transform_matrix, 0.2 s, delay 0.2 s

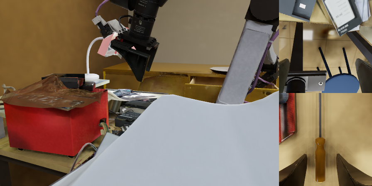R -82 -687 -49, 61 -35 -71, -51 -86 0, 37. L 243 171 223, 34 -12 -93, 12 -98 17, 86. Camera 1 770 321, 37 -90 -24, -92 -39 0
right matrix: 0.614 -0.506 0.606 -0.082 -0.361 -0.863 -0.354 -0.687 0.702 -0.001 -0.712 -0.049; gripper: 0.037
left matrix: 0.932 0.120 0.343 0.243 0.170 -0.978 -0.117 0.171 0.321 0.168 -0.932 0.223; gripper: 0.086

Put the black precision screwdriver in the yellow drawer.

right matrix: 0.625 -0.505 0.595 -0.083 -0.343 -0.862 -0.372 -0.691 0.701 0.028 -0.712 0.007; gripper: 0.038
left matrix: 0.931 0.120 0.345 0.243 0.170 -0.978 -0.118 0.171 0.323 0.168 -0.931 0.224; gripper: 0.087
